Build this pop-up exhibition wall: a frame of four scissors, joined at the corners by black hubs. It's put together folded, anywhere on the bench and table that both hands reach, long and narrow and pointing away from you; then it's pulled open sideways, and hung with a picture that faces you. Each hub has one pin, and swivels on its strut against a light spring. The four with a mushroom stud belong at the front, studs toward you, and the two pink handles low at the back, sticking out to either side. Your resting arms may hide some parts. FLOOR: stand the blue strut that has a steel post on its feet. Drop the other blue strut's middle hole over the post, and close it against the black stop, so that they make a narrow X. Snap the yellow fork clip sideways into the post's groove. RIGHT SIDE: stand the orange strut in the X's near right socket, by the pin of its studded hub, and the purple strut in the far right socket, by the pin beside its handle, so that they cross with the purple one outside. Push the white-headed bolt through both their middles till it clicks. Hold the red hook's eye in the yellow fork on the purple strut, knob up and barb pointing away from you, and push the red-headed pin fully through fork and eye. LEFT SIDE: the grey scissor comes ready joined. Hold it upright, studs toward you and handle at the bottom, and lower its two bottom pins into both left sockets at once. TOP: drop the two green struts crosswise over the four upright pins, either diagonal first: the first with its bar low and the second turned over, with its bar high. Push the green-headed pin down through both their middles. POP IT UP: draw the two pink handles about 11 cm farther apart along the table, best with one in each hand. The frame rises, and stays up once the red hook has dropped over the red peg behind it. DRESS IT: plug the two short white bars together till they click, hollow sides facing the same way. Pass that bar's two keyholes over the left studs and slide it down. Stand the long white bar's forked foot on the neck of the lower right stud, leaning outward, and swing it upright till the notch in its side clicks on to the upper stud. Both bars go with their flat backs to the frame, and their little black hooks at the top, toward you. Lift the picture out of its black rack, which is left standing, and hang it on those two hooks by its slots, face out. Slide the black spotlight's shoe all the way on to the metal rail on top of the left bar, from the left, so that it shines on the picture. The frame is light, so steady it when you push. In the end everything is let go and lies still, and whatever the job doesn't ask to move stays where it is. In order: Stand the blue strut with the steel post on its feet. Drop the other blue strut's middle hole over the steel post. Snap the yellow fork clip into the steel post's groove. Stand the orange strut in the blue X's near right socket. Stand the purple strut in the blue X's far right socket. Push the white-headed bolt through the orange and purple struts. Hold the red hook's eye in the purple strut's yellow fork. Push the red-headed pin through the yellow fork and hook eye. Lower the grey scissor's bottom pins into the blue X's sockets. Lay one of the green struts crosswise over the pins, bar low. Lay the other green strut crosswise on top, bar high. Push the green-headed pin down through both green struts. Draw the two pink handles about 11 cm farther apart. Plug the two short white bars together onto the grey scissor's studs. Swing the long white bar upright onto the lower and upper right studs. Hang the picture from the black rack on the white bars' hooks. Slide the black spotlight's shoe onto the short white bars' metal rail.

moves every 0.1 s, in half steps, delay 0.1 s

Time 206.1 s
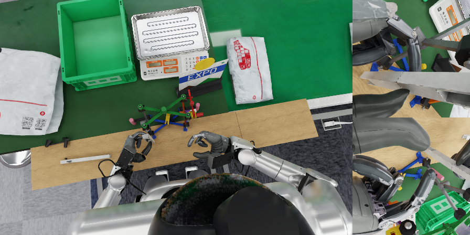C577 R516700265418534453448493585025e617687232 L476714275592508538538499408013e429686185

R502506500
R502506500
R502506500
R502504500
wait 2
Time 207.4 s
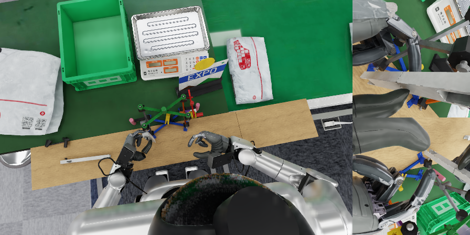C577 R517701265419534453448494585025e617686232 L476712277592507537537500407013e429686187

L495500511
L495500511
L494500513
L494502513
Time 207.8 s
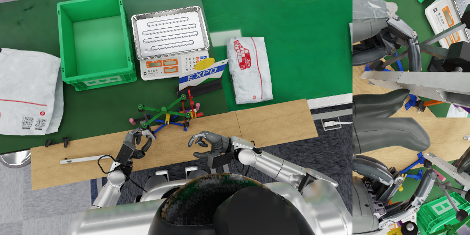C577 R517701265419534453448494585025e617686232 L475712279593508537537500407013e428686188

L495500511
L495500509
L495500507
L497500506
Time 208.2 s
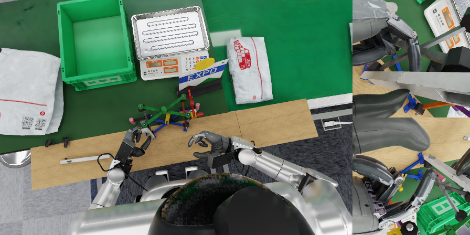C577 R517701265419534453448494585025e617686232 L475712281593508537537500407013e428686189

hold
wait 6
L500502500
L500504500
L498508500500502498490
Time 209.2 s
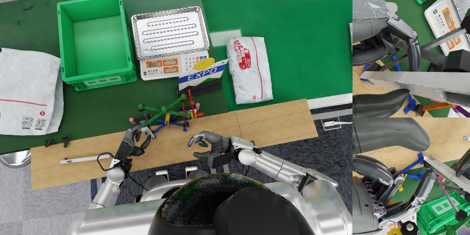C577 R517701265419534453448494585025e617686232 L475713281592508537537499407013e428686190

L498512500
L498508500
L500508498
L500512498
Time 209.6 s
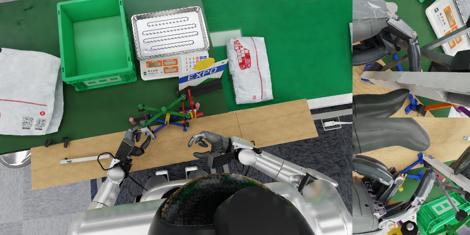C577 R517701265419534453448494585025e617686232 L474714281593507536537499407013e429687191

L500510500
L500506500
L500504500
hold
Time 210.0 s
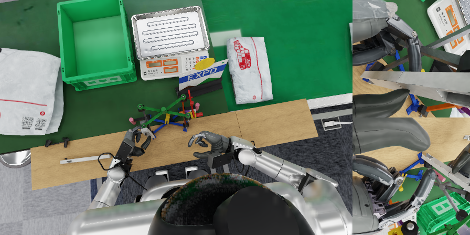C577 R517701265419534453448494585025e617686232 L474716281593507536537499407013e429687192

hold
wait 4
L502502500500500500523
L502502500500500500523
L500500498500502500516
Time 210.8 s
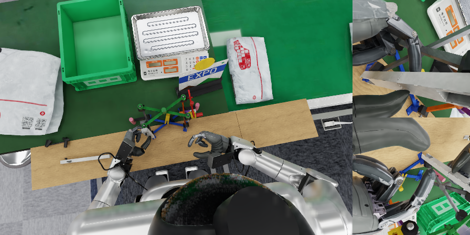C577 R517701265419534453448494585025e617686232 L474716281593507537537499407027e429687192

hold
hold
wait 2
L494498497
L487498494
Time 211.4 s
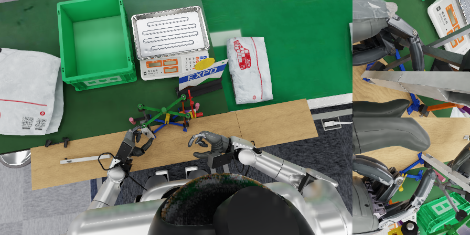C577 R517701265419534453448494585025e617686232 L474716281593507536536499407029e428687192

L471500488
L458500485
L458500483
L464500483
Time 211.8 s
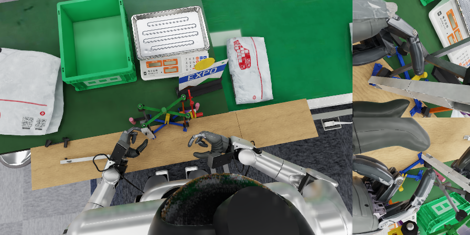C577 R517701265419534453448494585025e617686232 L468715279593506536536500407029e424686190

L467508486497500512500
L467514488493500521500
L452522482489502539500
L434528476487504553500
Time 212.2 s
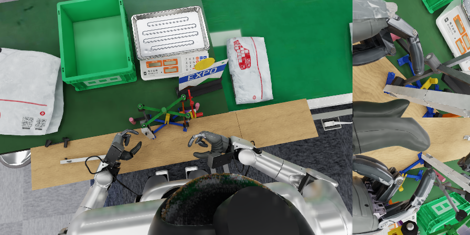C577 R517701265419534453448494585025e617686232 L462717276591522534534501406029e417683186

L421532472486506561500
L419534472484506565500
L417532472484506567500
L419530470484506567500
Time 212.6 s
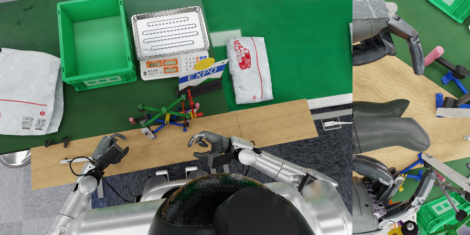C577 R517701265419534453448494585025e617686232 L448723272576559527530505405029e406678182

L419532470484506567500
L421532470484508565500
L425532471482508564496
L425532473482508564500
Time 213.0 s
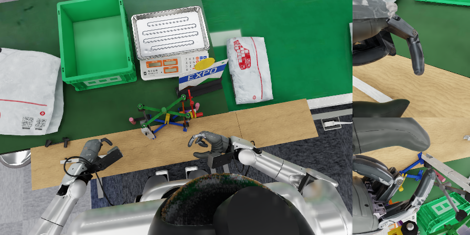C577 R517701265419534453448494585025e617686232 L432730266539591515523506403029e395671180

L425530475484508565500
L424528477486506565500
L430526479486506561500
L436524482485506557500
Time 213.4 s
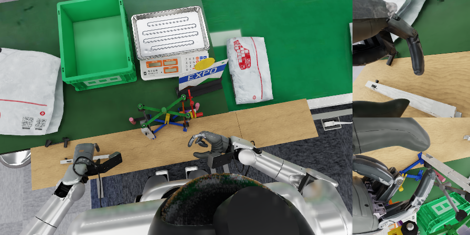C577 R517701265419534453448494585025e617686232 L414738260487599500515502401028e391668182

L451518488489504541500e518516498
L468512494495502526500e528518487
L491510491497500510500
L501506492
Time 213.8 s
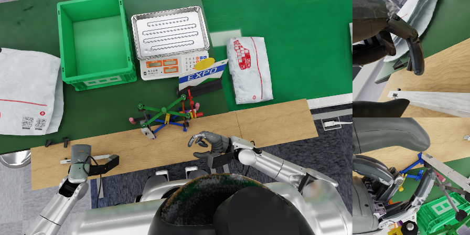C577 R517701265419534453448494585025e617686232 L407740258466594496512500401028e393670182

L498502498
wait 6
L496508498
L492518497
L488532497500498500494e525516491
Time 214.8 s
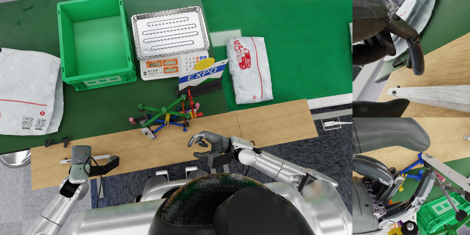C577 R517701265419534453448494585025e617686232 L406742258466594496513500401028e395671182

L488540499500498498494e533522492
L495534495500496496495
L496524498
L498512500
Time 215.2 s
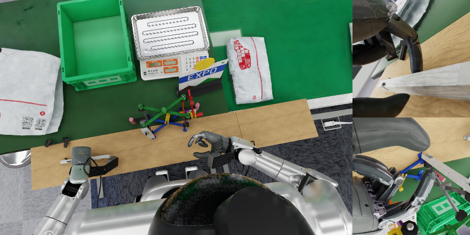C577 R517701265419534453448494585025e617686232 L404749257467594495514500401018e399674181

L500506502
L501502504500502500483e515508496
L501500504500502500483e515508496
L504500499500498498490
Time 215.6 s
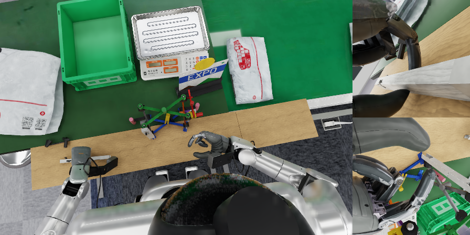C577 R517701265419534453448494585025e617686232 L403750257466594496513500401013e400674181

L502500498500500500490
L502500500500500500490
L502494502
L502486502
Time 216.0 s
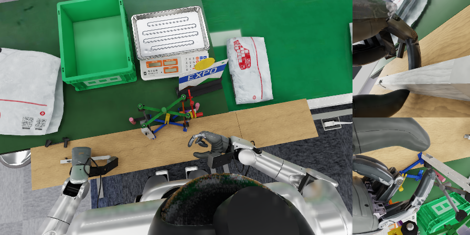C577 R517701265419534453448494585025e617686232 L404749257466594495514500401013e400674180

L500472500
L498460500
L498464500e504496482
L498472500e510498483
